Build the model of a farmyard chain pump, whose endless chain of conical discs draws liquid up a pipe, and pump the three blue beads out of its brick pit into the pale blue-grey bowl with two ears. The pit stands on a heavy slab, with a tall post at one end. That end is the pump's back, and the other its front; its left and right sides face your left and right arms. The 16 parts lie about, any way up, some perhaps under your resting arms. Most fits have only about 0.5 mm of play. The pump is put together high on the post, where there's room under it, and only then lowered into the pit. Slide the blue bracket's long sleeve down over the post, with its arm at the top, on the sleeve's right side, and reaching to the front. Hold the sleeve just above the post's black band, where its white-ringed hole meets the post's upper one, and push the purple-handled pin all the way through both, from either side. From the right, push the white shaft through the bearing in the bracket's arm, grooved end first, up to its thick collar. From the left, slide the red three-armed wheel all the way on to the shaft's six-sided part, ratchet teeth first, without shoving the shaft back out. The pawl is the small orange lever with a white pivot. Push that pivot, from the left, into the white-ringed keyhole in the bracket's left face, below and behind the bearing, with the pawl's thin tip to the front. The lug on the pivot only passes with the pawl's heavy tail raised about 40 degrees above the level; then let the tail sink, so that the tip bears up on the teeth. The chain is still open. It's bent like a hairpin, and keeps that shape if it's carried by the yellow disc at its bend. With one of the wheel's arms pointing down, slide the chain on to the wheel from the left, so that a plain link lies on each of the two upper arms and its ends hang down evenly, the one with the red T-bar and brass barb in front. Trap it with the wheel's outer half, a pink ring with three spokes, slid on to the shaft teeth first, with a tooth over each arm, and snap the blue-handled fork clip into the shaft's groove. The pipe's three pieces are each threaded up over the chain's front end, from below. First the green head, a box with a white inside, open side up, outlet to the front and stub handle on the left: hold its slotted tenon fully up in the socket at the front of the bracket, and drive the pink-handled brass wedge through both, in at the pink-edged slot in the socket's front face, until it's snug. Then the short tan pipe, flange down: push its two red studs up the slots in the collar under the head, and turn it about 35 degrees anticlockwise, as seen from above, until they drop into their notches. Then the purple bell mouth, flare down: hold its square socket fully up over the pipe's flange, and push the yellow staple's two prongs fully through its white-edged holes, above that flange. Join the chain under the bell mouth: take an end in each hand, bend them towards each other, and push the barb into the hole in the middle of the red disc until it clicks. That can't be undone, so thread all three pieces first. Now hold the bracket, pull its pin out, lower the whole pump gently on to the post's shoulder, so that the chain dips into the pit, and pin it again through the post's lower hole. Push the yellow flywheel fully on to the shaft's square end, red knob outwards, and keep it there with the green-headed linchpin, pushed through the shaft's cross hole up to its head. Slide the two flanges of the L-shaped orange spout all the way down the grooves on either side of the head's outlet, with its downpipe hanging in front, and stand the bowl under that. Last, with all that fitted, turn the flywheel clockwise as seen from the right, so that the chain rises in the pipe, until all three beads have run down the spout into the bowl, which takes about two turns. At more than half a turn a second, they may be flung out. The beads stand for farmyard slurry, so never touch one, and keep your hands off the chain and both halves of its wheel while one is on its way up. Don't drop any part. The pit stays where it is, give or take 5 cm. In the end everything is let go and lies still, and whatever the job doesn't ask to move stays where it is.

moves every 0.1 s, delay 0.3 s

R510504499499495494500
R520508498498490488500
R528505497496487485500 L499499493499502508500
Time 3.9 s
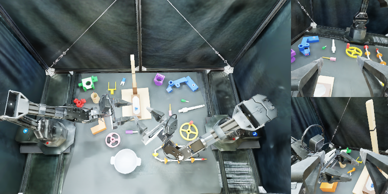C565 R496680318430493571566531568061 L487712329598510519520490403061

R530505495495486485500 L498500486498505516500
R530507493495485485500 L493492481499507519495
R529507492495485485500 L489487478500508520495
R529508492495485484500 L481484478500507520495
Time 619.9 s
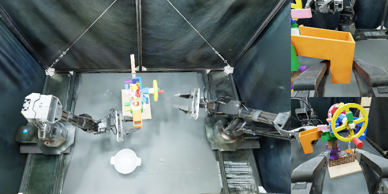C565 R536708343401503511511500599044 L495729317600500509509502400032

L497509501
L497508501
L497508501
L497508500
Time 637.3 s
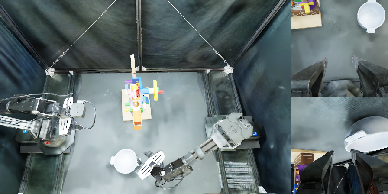C565 R495745283458578546422495437027 L434699310550587501501500400044

R491490500
R493488500499499503500
R495488500499499503500
R495488500499499503500
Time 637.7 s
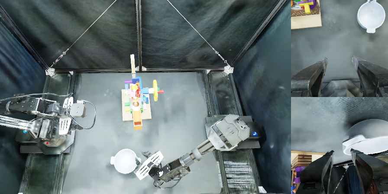C565 R493747283458578546423496437027 L434699310550587501501500400044

R495489501
R496489500
R497491499
R498494499
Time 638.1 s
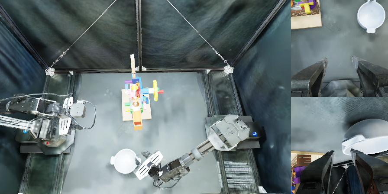C565 R492747283458578546423496436027 L434699310550587501501500400044

R499497499
hold
hold
hold
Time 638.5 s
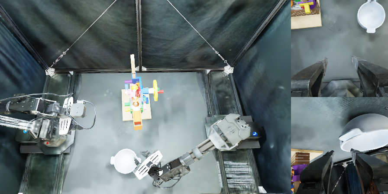C565 R491745283456578545423494436027 L434699310550587501501500400044

R495506503
R492511507
R491514509
R493518510
R494519507
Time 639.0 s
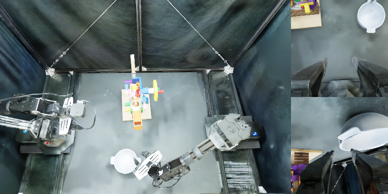C565 R491744283455577545424493436027 L434699310550587501501500400044

R496518506
R497517505
R498517505
R499515504
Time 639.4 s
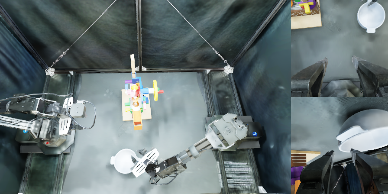C565 R487747286454577544424492436027 L434699310550587501501500400044

R499514504
R499515505
R500514504
R500512504
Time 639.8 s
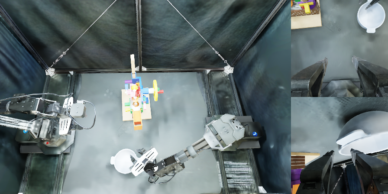C565 R486749286454577544424492435027 L434699310550587501501500400044

R501509502
R502510502
R502510501
R502509501
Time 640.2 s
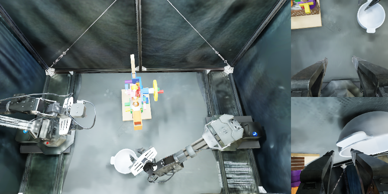C565 R485750287454577544424492435027 L434699310550587501501500400044

R501508502
R501505501
R500502502
hold
hold
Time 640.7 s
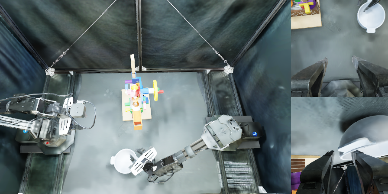C565 R485752287455577545424494436027 L434699310550587501501500400044

hold
R501500500501501500473
R500500499501501500473
R500500499501500500487
hold
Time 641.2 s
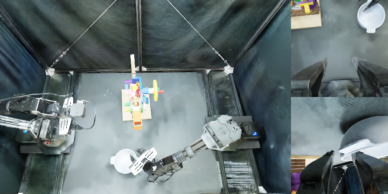C565 R485752288456577545423494436020 L434699310550587501501500400044

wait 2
R501496500
R500493499
R500481499
R500470498
R499460498
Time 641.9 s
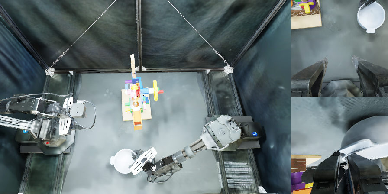C565 R485752288456577546423494437004 L434699310550587501501500400044

R498454497498500502497
R499467496
R499479498
R499488498
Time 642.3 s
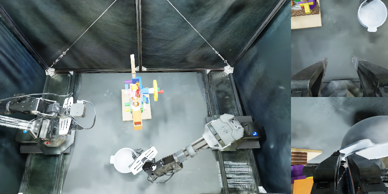C565 R486747289458577547423497437004 L434699310550587501501500400044

R499489498
R499489497
R498489497
R499492498
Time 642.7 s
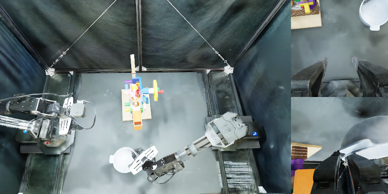C565 R486742288458578547423496437004 L434699310550587501501500400044

R499495499
R500497499
hold
hold
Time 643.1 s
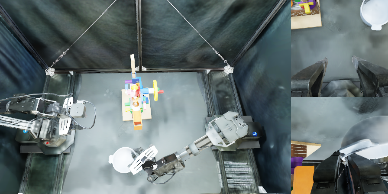C565 R485739288457577546423495437004 L434699310550587501501500400044

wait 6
R513504494497501502497
R526507487495501504497
R535511482494500504497
R527510487496499502497
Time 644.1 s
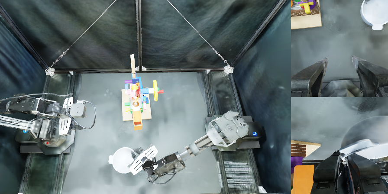C565 R486739288456577546423493437004 L434699310550587501501500400044

R529512491496500501497
R533514494495501501497
R539516492493501502497
R529514494496501501497
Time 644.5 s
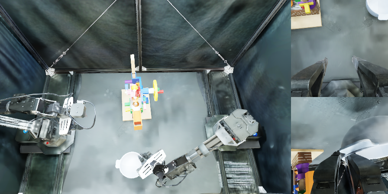C565 R494740282453578540423486437004 L434699310550587501501500400044

R530515500496501500497
R536519507496502499497
R538519510495502499497
R522516522499502498497
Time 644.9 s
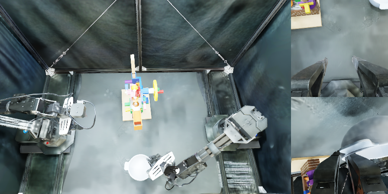C565 R506743279450580535423478440004 L434699310550587501501500400044

R506513535502503497497
R496512545504504497497
R497510536504504497497
R496509534505503497497
